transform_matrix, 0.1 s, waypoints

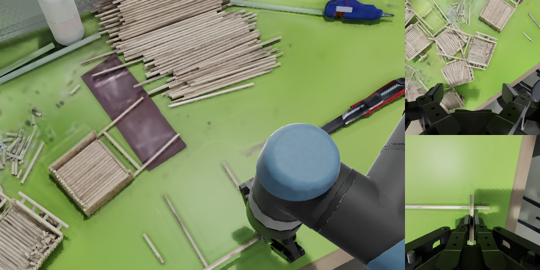R 180 -59 46, 0 0 -100, -100 -10 0, 6. L 325 322 306, -2 3 -100, -66 -75 -1, 85. Camera 52 106 792, 38 -18 -91, -43 -90 0
right matrix: 0.099 -0.995 0.003 0.180 -0.995 -0.099 0.002 -0.059 -0.002 -0.003 -1.000 0.046; gripper: 0.006
left matrix: 0.752 -0.659 -0.017 0.325 -0.658 -0.752 0.027 0.322 -0.031 -0.009 -0.999 0.306; gripper: 0.085

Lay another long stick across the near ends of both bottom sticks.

right matrix: 0.101 -0.995 0.001 0.179 -0.995 -0.101 0.001 -0.060 -0.001 -0.001 -1.000 0.036; gripper: 0.000
left matrix: 0.752 -0.659 -0.018 0.325 -0.658 -0.752 0.027 0.322 -0.031 -0.009 -0.999 0.306
